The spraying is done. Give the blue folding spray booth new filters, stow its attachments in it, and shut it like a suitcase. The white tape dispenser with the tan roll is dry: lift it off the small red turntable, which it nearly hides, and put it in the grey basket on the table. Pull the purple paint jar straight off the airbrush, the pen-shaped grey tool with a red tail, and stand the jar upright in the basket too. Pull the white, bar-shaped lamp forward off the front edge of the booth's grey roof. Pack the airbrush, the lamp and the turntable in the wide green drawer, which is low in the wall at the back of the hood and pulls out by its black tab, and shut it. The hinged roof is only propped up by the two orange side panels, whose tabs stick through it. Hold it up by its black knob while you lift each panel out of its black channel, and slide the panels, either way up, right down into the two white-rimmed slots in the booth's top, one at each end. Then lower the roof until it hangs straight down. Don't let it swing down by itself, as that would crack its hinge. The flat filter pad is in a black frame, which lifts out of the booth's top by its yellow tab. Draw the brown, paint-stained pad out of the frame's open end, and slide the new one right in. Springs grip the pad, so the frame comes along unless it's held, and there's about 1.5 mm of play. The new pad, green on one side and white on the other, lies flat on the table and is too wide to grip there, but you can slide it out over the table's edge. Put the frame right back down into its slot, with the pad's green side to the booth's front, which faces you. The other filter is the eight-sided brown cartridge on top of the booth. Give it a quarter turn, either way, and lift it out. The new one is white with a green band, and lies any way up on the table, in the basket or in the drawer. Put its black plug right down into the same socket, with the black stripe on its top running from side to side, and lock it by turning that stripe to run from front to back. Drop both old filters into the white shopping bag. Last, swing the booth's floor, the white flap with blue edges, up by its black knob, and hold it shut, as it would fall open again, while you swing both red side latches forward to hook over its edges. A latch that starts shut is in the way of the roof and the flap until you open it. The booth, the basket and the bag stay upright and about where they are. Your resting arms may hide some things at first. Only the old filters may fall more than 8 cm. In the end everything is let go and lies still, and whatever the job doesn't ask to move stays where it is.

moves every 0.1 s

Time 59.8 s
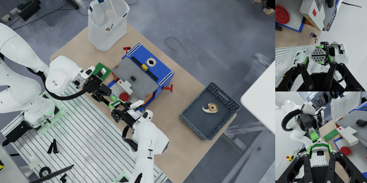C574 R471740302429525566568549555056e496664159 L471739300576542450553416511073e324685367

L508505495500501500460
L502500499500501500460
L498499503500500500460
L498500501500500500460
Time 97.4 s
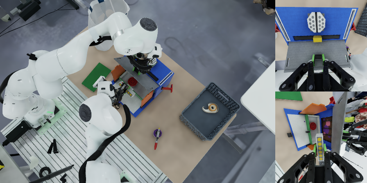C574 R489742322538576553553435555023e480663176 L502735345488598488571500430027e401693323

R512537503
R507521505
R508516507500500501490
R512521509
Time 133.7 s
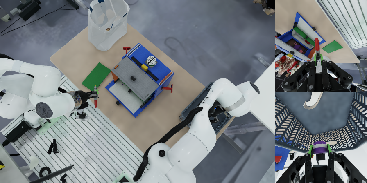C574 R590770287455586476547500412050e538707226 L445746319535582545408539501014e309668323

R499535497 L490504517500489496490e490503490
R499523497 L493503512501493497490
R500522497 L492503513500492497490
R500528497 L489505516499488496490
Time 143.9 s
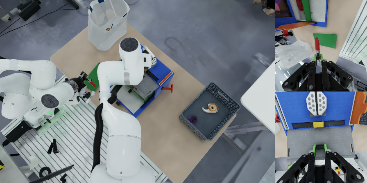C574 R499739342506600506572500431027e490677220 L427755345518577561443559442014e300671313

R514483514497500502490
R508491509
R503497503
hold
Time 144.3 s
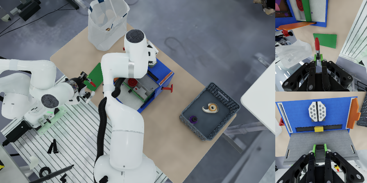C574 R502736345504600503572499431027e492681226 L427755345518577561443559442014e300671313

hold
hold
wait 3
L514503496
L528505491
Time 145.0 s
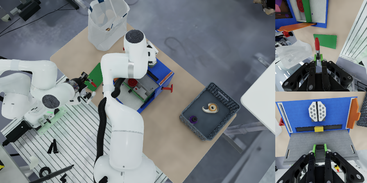C574 R502736345505600503572499431027e492681225 L430756344518577561443558442014e303670313

L528506492
L527504493
L528502493
L535505490
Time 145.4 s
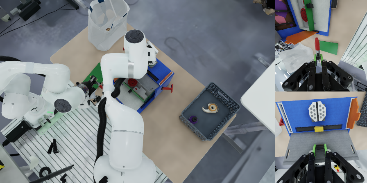C574 R502736345505600503572499431027e492681225 L440757340518578561443558442014e317665312

L522505495
L521503495
L525502494
L536506491
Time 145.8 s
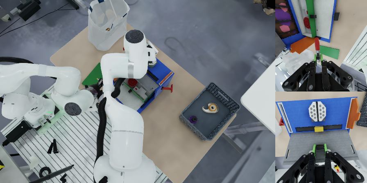C574 R502736345505600503572499431027e492681225 L452760336518578561443558442014e331663311

L523506496
L521503500
L526503501
L537508499
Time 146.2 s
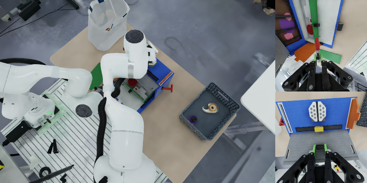C574 R502736345505600503572499431027e492681225 L463763335518578561443558442014e343663311

L537511502
L534507506
L534506509
L521505506
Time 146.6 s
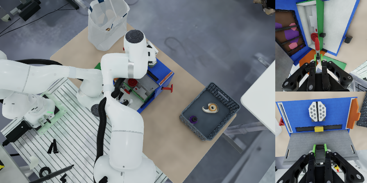C574 R502736345505600503572499431027e492681225 L476766337517578561443558442014e357665311

L521505507501500500490
L525505511
L535509515
L522508509
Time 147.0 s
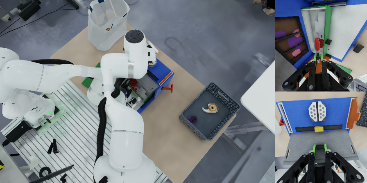C574 R502736345505600503572499431027e492681225 L487771341517577561443558442014e369669313

L518506507
L521508510
L523518513
L517523512
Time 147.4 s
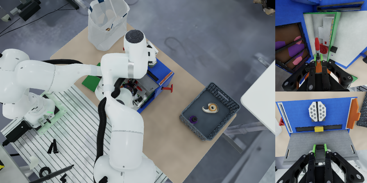C574 R502736345505600503572499431027e492681225 L495777345517577561443558442014e378673314

L509519509
L508517509
L506511506500500499514
L503502502500500499512
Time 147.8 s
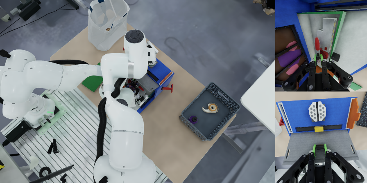C574 R502736345505600503572499431027e492681225 L498783348517577561443558442017e382676315

L500496500501500499512
L499499501501500500505
hold
hold
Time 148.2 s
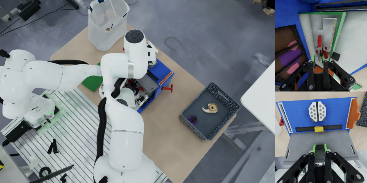C574 R502736345505600503572499431027e492681225 L498782348517577561443559442026e382676314

hold
hold
hold
hold
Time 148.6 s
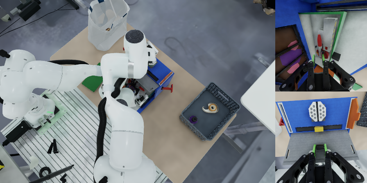C574 R502736345505600503572499431027e492681225 L498782348517577562443559442026e381675314

hold
L497487489
L494474479
L488474474499501499500
L486485478498503497500
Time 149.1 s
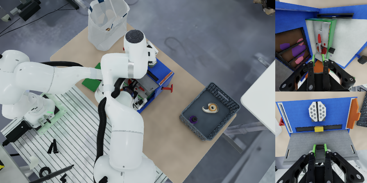C574 R502736345505600503572499431027e492681225 L495773340520577561444560443026e375672312

L482502479497506493474
L478506475497508489474
L481506482498506492477
L483505485498506492486
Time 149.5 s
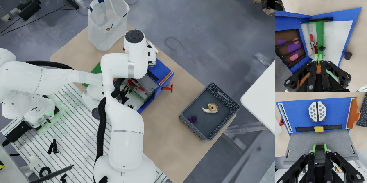C574 R502736345505600503572499431027e492681225 L488775331534575556446565446003e364667312

L486505481497507490495
L482507482498507492500
L488509491499504494500
L497514495499503495500
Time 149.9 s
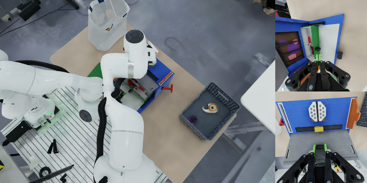C574 R502736345505600503572499431027e492681225 L483778325547572551449569448000e359665312

L497515496499503497500
L500510501
L504508503
L504513503
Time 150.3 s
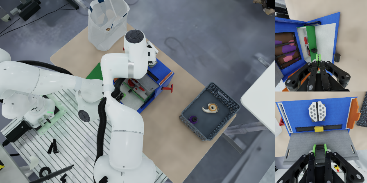C574 R502736345505600503572499431027e492681225 L482782325549572550450570449000e361666312

L504511501
L504506502
L502506502
L503508502
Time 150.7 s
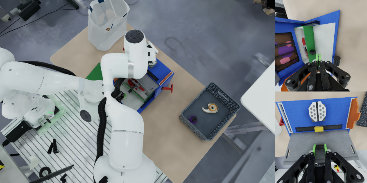C574 R502736345505600503572499431027e492681225 L483787325549572550450570449000e364667312

L503508501
L502506501
L501502501
hold
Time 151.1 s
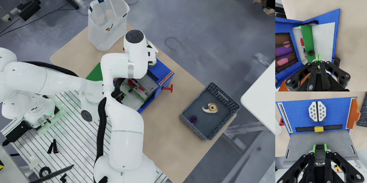C574 R502736345505600503572499431027e492681225 L483788326549572550450570449000e367668312

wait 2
L508500507
L515501513
L522502520
L523503522
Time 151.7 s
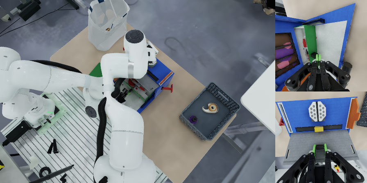C574 R502736345505600503572499431027e492681225 L490789332549572549450570449000e371669314

L525500524
L526500525
L518501516
L517501516
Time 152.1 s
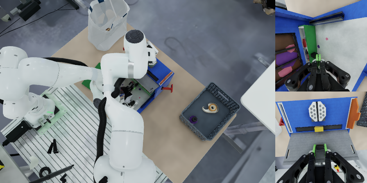C574 R502736345505600503572499431027e492681225 L498789341549572549450570449000e377673316

L520500519
L518500518
L513502511
L508500506
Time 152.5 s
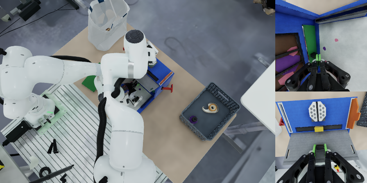C574 R502736345505600503572499431027e492681225 L504789347549572549450570449000e381675318

L507499505
L503501504
L490491491500499501523
L480481480500500501523
